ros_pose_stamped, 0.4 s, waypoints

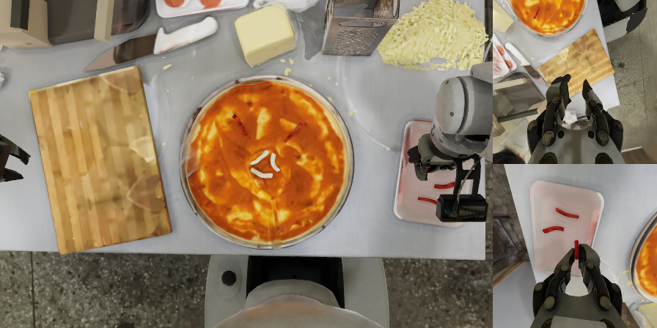R 291 -232 48, -35 0 -94, -2 100 0, 7. L 300 409 282, -15 -41 -90, -94 34 0, 20. Camera 302 11 833, -1 11 -99, 0 -99 -11
right_pose: {position: {x: 0.2906, y: -0.2318, z: 0.0483}, orientation: {x: 0.012, y: -0.984, z: 0.000, w: 0.176}}
right_gripper: {position: 0.0066}
left_pose: {position: {x: 0.2998, y: 0.4086, z: 0.2818}, orientation: {x: 0.558, y: -0.798, z: 0.130, w: 0.184}}
left_gripper: {position: 0.0205}

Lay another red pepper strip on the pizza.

right_pose: {position: {x: 0.2878, y: -0.2245, z: 0.0644}, orientation: {x: 0.006, y: -0.985, z: -0.001, w: 0.174}}
right_gripper: {position: 0.0000}
left_pose: {position: {x: 0.2997, y: 0.4086, z: 0.2817}, orientation: {x: 0.554, y: -0.802, z: 0.128, w: 0.184}}
left_gripper: {position: 0.0209}
